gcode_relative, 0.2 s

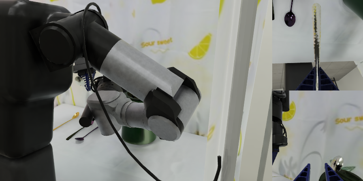R 368 -90 313, 90 41 16, 40 -91 10, 25. L 388 61 225, -34 -34 -88, 35 -91 22, 6. Camera -531 -649 634, 83 44 -34, 47 -88 0

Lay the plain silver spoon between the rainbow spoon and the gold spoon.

T1 G91 G1 X13.1 Y0.6 Z-11.0 A-0.3 B5.1 C-4.9 S25.7
T2 G91 G1 X6.3 Y15.1 Z-20.7 A2.3 B-3.3 C-2.2 S0.0
